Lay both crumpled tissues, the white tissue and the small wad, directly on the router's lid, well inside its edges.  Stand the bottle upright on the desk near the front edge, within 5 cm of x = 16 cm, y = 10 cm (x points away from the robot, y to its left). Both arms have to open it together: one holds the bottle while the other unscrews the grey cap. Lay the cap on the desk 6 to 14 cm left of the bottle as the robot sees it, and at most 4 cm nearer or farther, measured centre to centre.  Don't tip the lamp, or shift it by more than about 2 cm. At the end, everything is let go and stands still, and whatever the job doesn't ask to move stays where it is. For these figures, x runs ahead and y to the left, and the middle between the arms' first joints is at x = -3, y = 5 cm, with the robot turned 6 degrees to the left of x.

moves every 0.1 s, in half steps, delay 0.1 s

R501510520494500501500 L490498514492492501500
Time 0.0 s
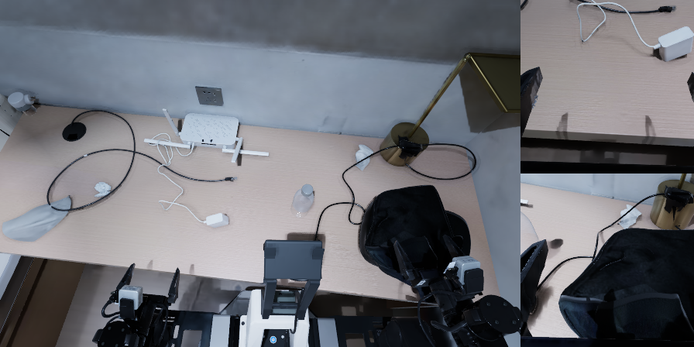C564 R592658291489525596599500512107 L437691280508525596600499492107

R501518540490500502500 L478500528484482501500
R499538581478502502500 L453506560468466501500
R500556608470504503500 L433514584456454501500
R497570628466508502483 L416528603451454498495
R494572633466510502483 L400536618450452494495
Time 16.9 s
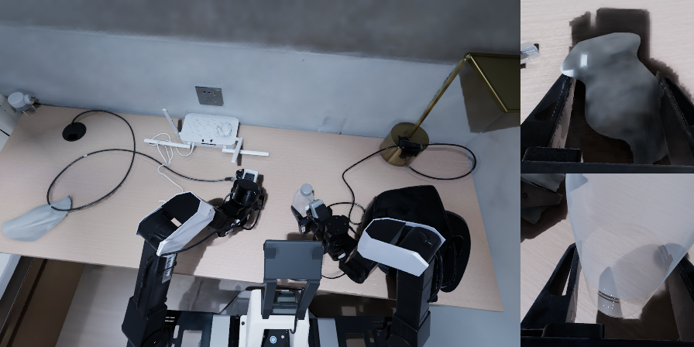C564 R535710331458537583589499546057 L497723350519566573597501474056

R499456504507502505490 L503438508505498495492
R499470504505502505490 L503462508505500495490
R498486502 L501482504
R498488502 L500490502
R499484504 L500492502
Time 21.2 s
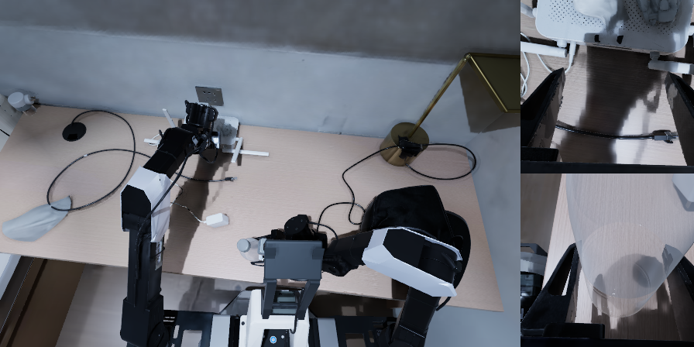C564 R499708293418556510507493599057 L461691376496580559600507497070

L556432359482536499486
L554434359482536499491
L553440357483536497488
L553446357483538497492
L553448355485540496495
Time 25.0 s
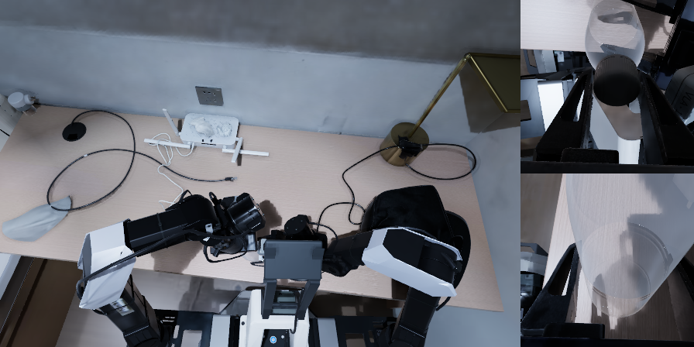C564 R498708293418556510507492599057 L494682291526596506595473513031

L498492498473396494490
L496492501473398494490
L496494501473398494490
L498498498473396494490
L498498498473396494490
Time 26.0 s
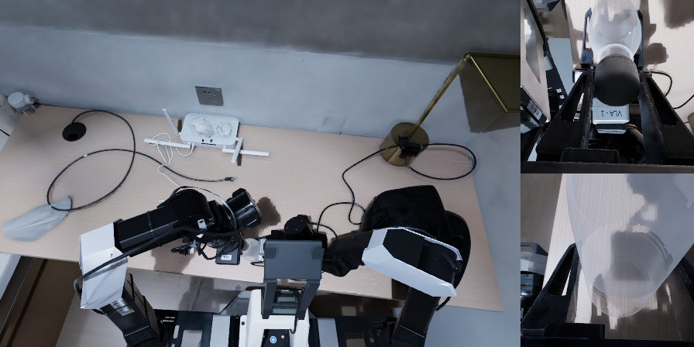C564 R499708293418556510507492599057 L492676291526596506505493600031

L498492498
hold
hold
hold
L482512503501500504490
L464522506499500506490
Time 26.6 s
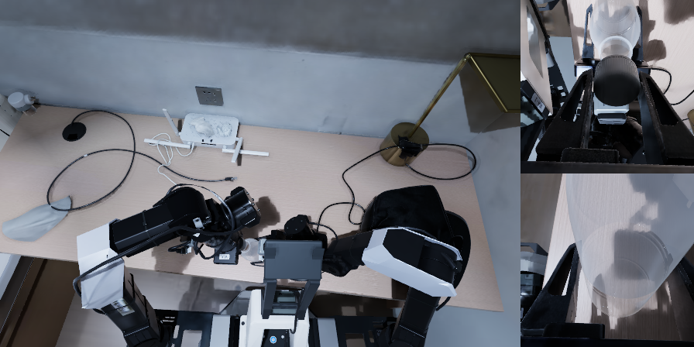C564 R499708293418556510507492599057 L491674290526596506506493600031

R500498500 L445556513498500511490
R502498502499502504490 L435580521496500515490
R505494503498504511490 L443610522495498517490
R501484506501508518490 L461632523493496519490
R512498502499510516490 L479640520493498519490
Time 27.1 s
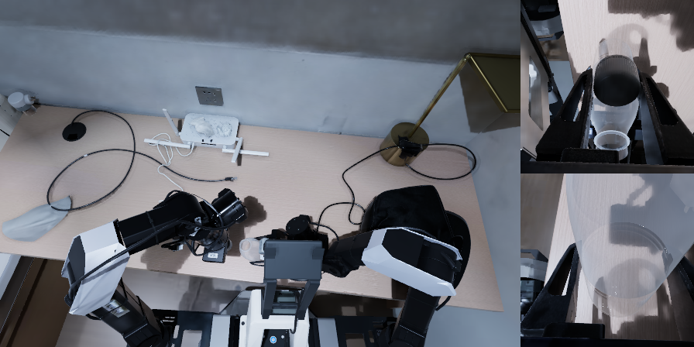C564 R498707294415552511509493599057 L481691294517599504510495599031

R516506499495510517490 L489644518493500519490
R516508501495510517490 L500628510493502521490
R516512501494510515490 L505612505496502523490
R514514500496508513490 L506580499496502515490
R512518500496508511490 L501556496497500507490
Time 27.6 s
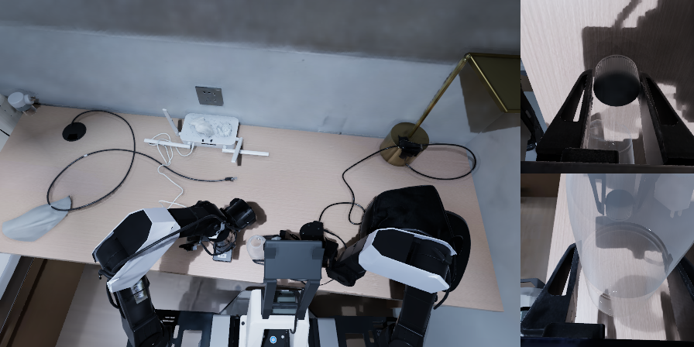C564 R501706295409537518518498598057 L481721298502600501510499599031

R510524498497506505490 L499528496498500502524
R508532497498502500490 L498510500500500502524
R504524497498500500533 L500502500500500500521
R504514499498500498533
R504510499497502496524 L496486501
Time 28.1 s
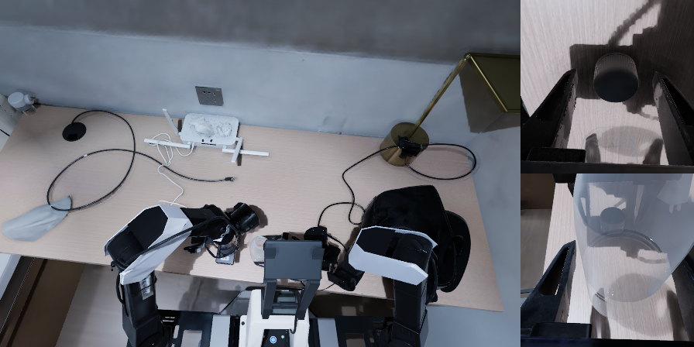C564 R502709295408533519520499598075 L481724297501600500511499599054

R504512497497502496505 L492470501
R521506494 L486440502
R539502492 L485418505
R564482485 L487422506
R580466483 L491438506
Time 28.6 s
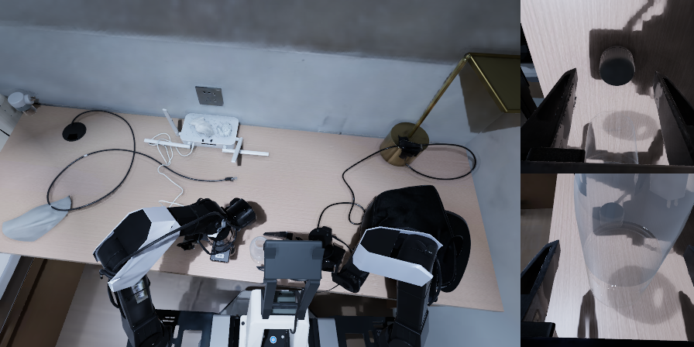C564 R506708294408533520521500598089 L478714297499600500511501599054

R571462486 L494466503
R553470489 L498486500
R527488493
R513500496
R506508497
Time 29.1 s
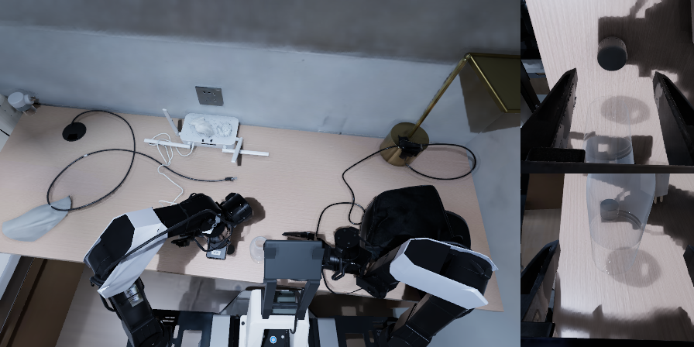C564 R517700292408532521522500598089 L477708298501600501511499599054

R503510495
R503508495
R503510495
R502506498
R500504500
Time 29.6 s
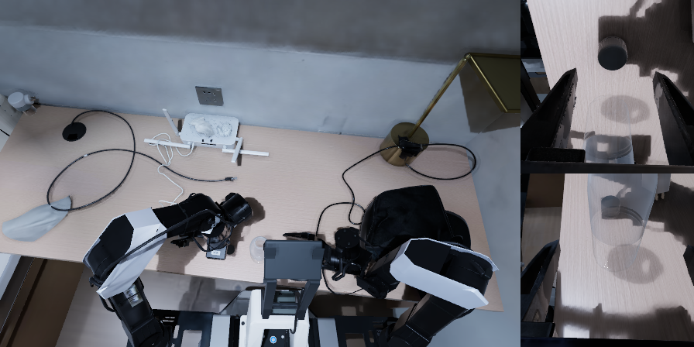C564 R518700291408533520521500598089 L477708298501600501511499599054

hold
hold
hold
hold
hold
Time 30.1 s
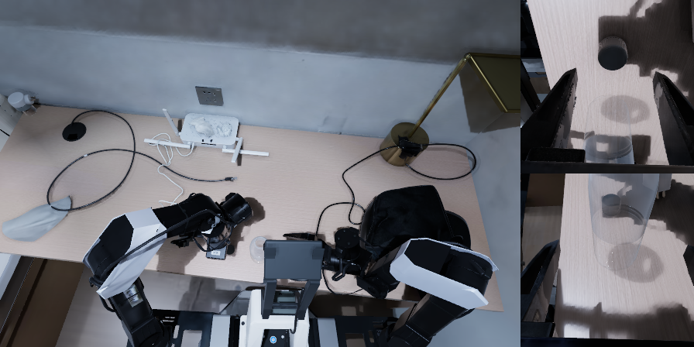C564 R518701291408534520521500598089 L477708298501600501511499599054

hold
hold
hold
hold
hold
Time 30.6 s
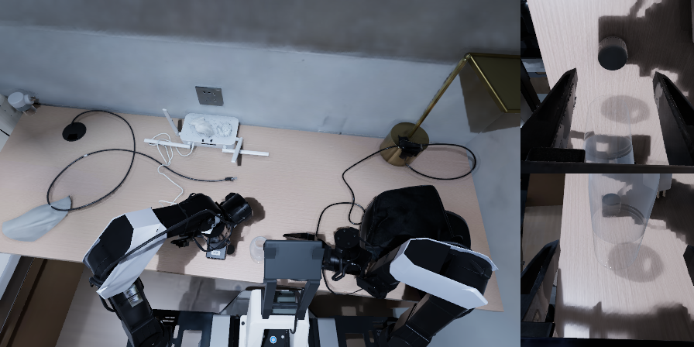C564 R518701291408534520521500598089 L477708298501600501511499599054

hold
hold
hold
hold
hold
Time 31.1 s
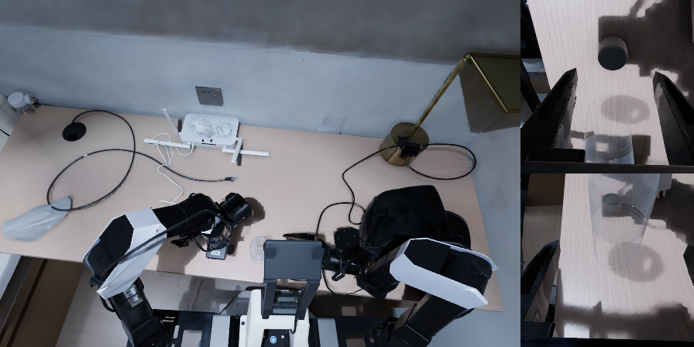C564 R518701291408534520521500598089 L477708298501600501511499599054

done
